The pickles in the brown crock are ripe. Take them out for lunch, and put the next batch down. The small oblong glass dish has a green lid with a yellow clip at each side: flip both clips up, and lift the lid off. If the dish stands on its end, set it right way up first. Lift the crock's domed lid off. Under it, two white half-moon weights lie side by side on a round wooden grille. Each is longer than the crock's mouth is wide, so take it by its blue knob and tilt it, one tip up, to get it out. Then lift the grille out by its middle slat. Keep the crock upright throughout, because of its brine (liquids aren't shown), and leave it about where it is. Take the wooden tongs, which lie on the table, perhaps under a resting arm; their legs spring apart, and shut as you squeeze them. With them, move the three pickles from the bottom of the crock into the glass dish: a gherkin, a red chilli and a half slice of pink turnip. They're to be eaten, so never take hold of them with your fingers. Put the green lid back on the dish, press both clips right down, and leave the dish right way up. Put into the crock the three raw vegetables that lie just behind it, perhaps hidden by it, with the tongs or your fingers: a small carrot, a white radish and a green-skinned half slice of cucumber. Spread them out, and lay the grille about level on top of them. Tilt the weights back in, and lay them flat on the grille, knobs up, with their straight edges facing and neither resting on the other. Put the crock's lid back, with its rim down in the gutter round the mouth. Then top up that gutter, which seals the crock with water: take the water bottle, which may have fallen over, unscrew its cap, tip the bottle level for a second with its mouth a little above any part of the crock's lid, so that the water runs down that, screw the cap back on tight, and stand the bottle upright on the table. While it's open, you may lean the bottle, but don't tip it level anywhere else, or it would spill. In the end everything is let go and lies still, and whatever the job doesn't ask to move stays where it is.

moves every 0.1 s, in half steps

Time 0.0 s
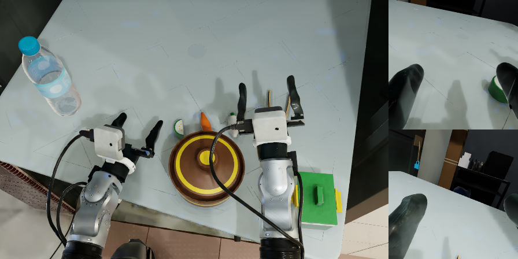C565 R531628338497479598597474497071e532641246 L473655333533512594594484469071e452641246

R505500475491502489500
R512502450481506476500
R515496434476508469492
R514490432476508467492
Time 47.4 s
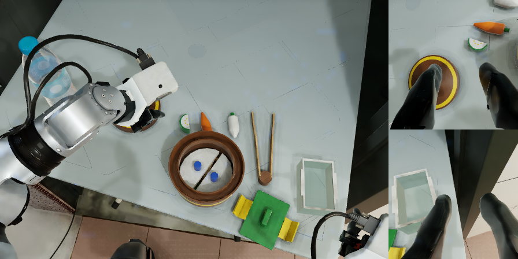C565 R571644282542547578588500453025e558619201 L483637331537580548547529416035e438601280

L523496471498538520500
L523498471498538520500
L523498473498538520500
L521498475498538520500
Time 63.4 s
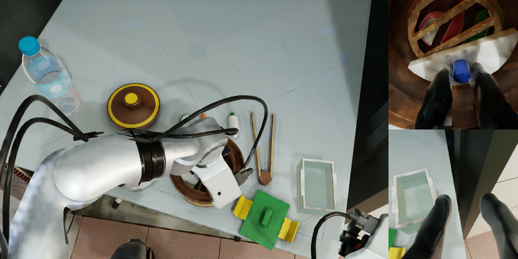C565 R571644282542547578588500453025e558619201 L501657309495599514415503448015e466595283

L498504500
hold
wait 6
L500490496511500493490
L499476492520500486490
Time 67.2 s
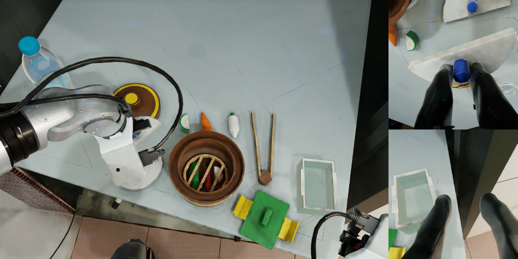C565 R571644282542547578588500453025e558619201 L471641317508597524405515472015e436581278

L479548510491506511490
L487548510493504509490e514536515
L493558505493504509490
L497564506491506509490
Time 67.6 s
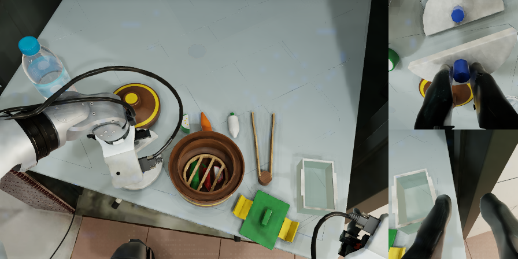C565 R571644282542547578588500453025e558619201 L469652317503598517403507475015e440588281

L497548508495504507490
L495540507497502506490
L493534505
L496528504
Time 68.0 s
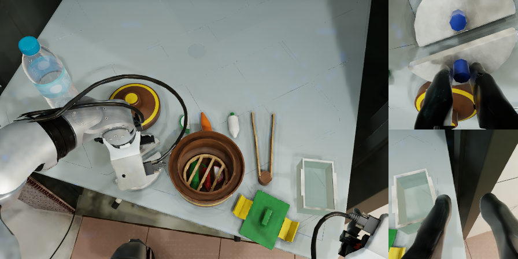C565 R571644282542547578588500453025e558619201 L469659318500599515403504476015e444593282

L494524505
L496520502
L496518502
L498516502498500502490
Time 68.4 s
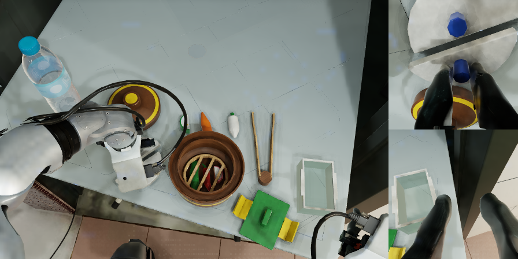C565 R571644282542547578588500453025e558619201 L469662318500599515403504476015e444595283

L498512502
L496510502
L496512500
L498510498500500500514
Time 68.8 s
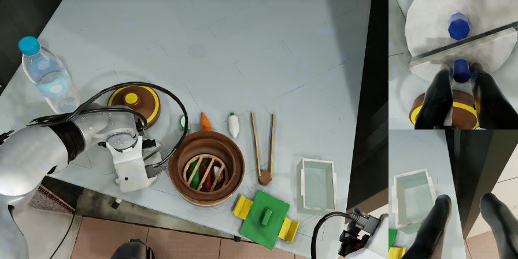C565 R571644282542547578588500453025e558619201 L469665319500599514403503476016e446596283

L496504500500500502506
hold
L496500500
hold
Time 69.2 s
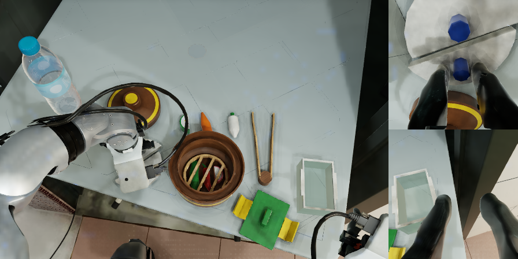C565 R571644282542547578588500453025e558619201 L469665318500599514403503477021e446596283

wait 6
L502468500
L504436500500502500500
L523408489500512498500
L542400479498522496500
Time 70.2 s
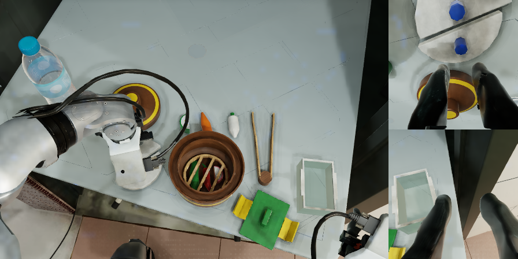C565 R571644282542547578588500453025e558619201 L470653319498599517402502480021e445590282

L557402471496530496500
L565406468496534498500
L571434468496538498495
L577462465496542498495
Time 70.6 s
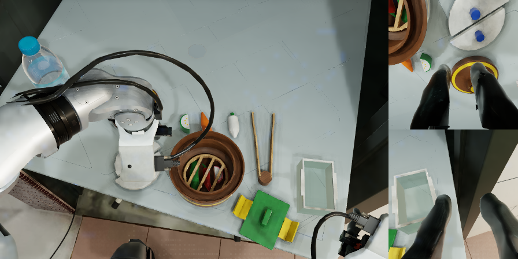C565 R571644282542547578588500453025e558619201 L481639315501599516400501502018e448581282

L577486467496542498500
L573494471500540498500
L570504476500538500500
L560508481502532500500
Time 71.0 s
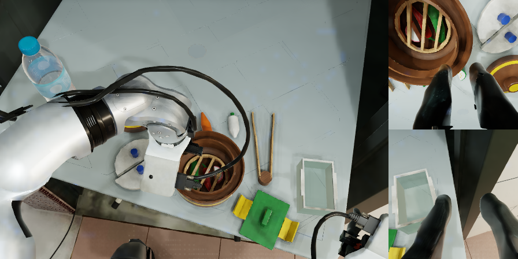C565 R571644282542547578588500453025e558619201 L494639309504599514404500526016e456582283

L549508486500526498500
L537508492502520498500
L529508493502516498500
L523508493500514498500
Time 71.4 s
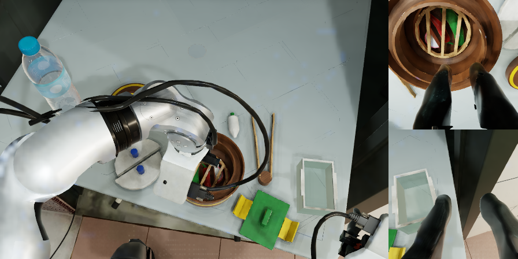C565 R571644282542547578588500453025e558619201 L501641307506599514408500538016e462584283

L520508496500510498500
L518508496500508498500
L513508494500508500500
L513508494498508500500
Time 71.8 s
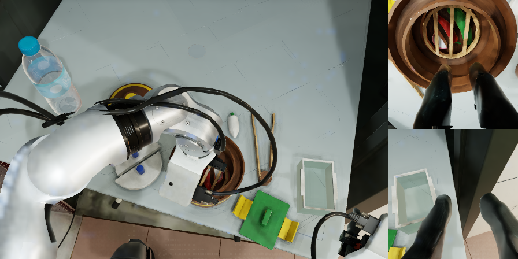C565 R571644282542547578588500453025e558619201 L504642306507599514410500544016e465584282

L513510494498508500500
L510506497
L506504497
L502502498
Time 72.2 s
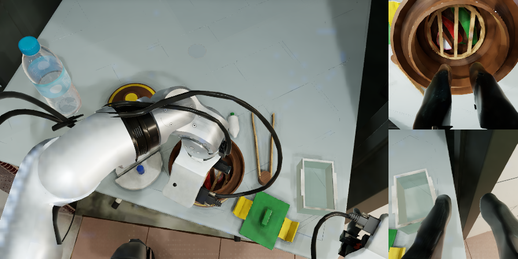C565 R571644282542547578588500453025e558619201 L505643306507599514411499546016e467585282

L502502498e494510503
hold
hold
hold
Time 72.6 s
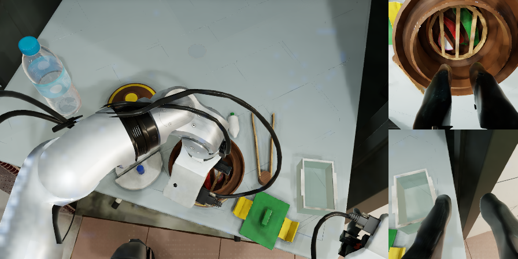C565 R571644282542547578588500453025e558619201 L506643306507599513411500546016e467587282

hold
hold
L498526500
L498552500500498500500
